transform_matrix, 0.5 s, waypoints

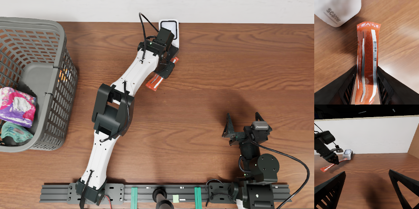R 242 -248 197, 100 4 -5, 4 -100 -1, 94. L 484 7 62, 23 -20 -95, -56 -83 4, 40. Camera 29 47 902, 34 -2 -94, 0 -100 2
right matrix: 0.054 0.037 0.998 0.242 -0.007 -0.999 0.037 -0.248 0.999 -0.009 -0.053 0.197; gripper: 0.094
left matrix: 0.799 -0.556 0.229 0.484 -0.521 -0.830 -0.199 0.007 0.300 0.040 -0.953 0.062; gripper: 0.040

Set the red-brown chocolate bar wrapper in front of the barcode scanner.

left matrix: 0.798 -0.555 0.236 0.499 -0.520 -0.831 -0.196 -0.008 0.305 0.034 -0.952 0.035; gripper: 0.034
